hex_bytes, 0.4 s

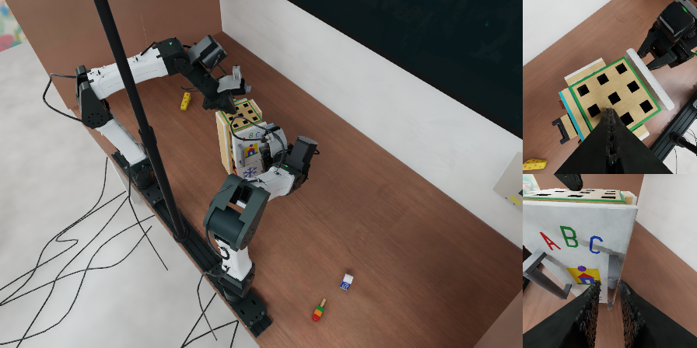R 16 876 732, -45 37 82, 87 -2 49, 25. L -84 783 805, 57 82 -4, -7 0 -100, 0. Camera 1070, 0 81 59, 100 0 0

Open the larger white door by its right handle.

8468127FB7EE81C7CABB8806800803800800800FFF
